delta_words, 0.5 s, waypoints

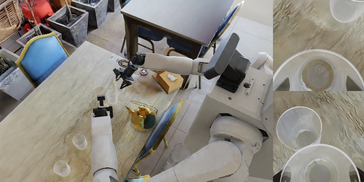R -118 1119 806, -59 75 -31, -47 0 89, 67. L -202 1137 607, -7 85 53, 99 1 13, 64. Camera 1236, 0 83 56, 100 1 0

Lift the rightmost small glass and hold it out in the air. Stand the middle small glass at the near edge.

R right 46 up 135 near 14 ccw 2 close 27 L right 72 up 1 near 83 tipnear 1 cw 5 tipright 1 close 24
